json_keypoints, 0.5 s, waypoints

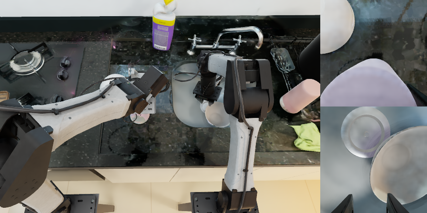R 408 -262 102, -11 -20 -97, -48 -85 23, 34. L 325 26 245, 46 2 -89, 1 -100 -2, 66. Camera -5 -8 870, 45 -6 -89, -2 -100 5
{"right": {"points": [421.5, -238.1, 219.2, 421.2, -238.5, 96.1, 395.1, -284.7, 108.4]}, "left": {"points": [269.7, 23.5, 351.4, 325.6, -17.4, 244.3, 324.9, 68.9, 245.8]}}

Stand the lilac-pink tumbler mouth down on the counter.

{"right": {"points": [421.3, -238.1, 205.6, 417.0, -242.9, 82.8, 391.1, -288.0, 97.3]}, "left": {"points": [269.7, 23.7, 351.4, 325.4, -11.9, 244.4, 324.9, 63.5, 245.7]}}
